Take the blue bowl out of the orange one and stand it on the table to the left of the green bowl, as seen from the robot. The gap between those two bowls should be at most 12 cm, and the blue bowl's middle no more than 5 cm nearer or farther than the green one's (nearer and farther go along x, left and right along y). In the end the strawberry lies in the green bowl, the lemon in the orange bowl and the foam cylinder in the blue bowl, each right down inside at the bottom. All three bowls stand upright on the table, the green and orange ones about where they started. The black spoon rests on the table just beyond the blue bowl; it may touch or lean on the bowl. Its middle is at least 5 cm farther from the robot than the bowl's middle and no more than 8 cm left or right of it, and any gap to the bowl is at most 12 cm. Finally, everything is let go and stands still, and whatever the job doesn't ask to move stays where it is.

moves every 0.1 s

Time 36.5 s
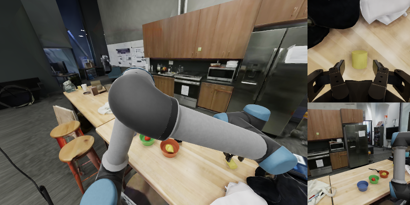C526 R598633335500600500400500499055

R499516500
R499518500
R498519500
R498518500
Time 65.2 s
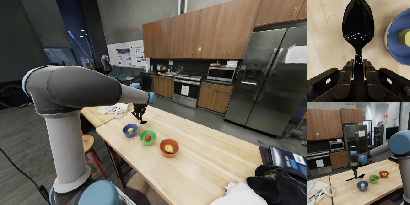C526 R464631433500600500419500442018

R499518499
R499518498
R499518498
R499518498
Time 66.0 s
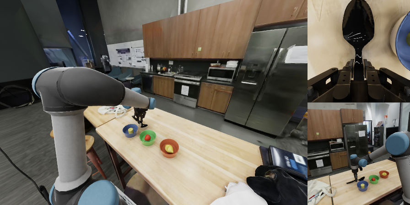C526 R464640433500600500419500442018

R499502498
R499502498
R500501499500500500524
R500500500500500500524
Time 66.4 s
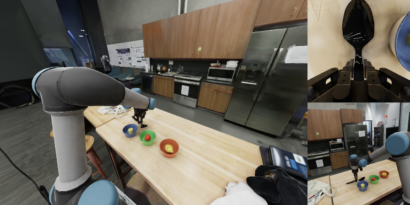C526 R464640433500600500419500442022

R500494500500500500524
R500488500500500500516
R500483500500500500505
R500483501
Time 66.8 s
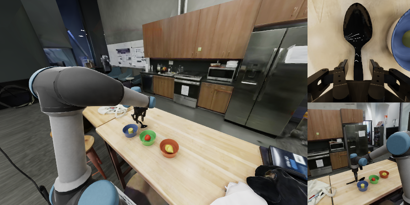C526 R464637432500600499419499442042

R500482502501500500540
R501481502501500500540
R501480502501500500540
R501480501501500500531
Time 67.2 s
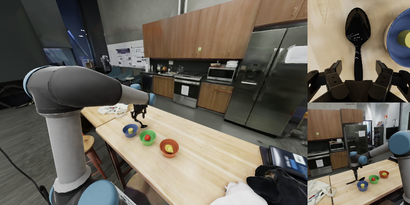C526 R464631432500600499419499442072

R500485502501500500519
R500484502501500500507
R500483502
R500480501
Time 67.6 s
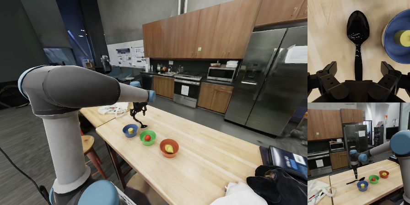C526 R464627432500600499419499442085

R500480501
R500485502
R500490502
R500496502
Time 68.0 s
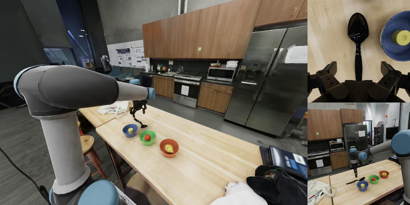C526 R464623432500600499419500442085

R500496501
R500497502
R500497502
R500498501
hold
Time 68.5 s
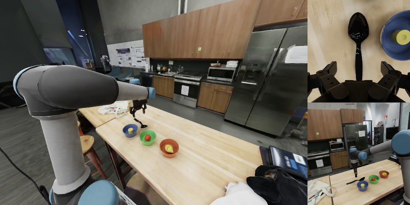C526 R464622433500600500419500442085

hold
hold
hold
hold
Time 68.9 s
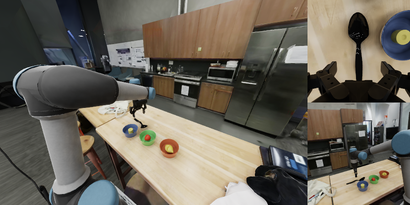C526 R464622433500600500419500442085

hold
hold
hold
hold
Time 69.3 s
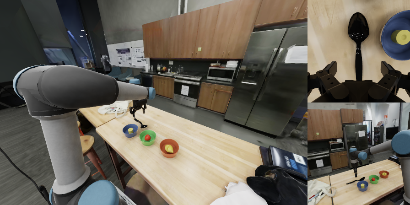C526 R464622433500600500419500442085

hold
hold
hold
hold
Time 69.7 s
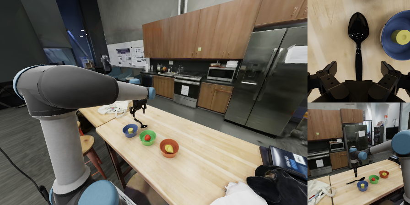C526 R464622433500600500419500442085

done
